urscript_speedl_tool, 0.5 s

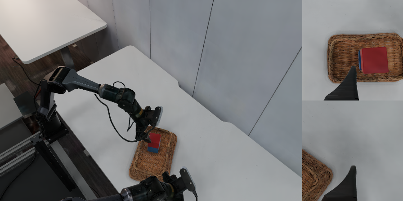R 120 928 294, 50 84 20, 38 -1 -92, 76. L -2 911 557, 42 90 -10, -25 1 -97, 77. Camera 1121, 0 78 63, 100 0 0

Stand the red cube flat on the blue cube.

speedl(in_tool([0.000, 0.000, 0.000, 0.00, 0.00, 0.00]), a=5) # right
rq_move(56) # right
speedl(in_tool([-0.092, 0.001, -0.078, 0.03, 0.15, -0.04]), a=5) # left
rq_move(57) # left
